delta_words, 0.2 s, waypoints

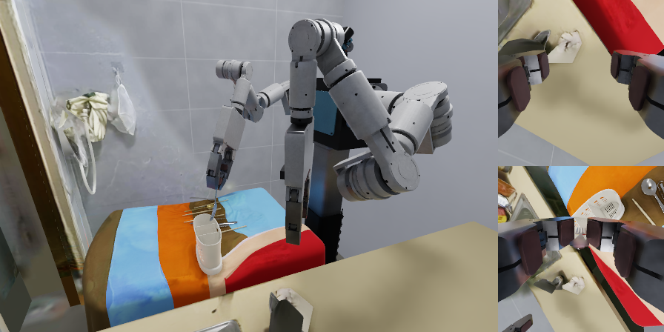R -124 372 792, -26 88 -40, 31 47 82, 21. L 130 375 562, 5 100 6, 38 -8 92, 101. Camera 631, 0 34 94, 100 0 0

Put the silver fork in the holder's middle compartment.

R left 5 down 1 away 3 tipaway 0 close 1 L right 0 close 1
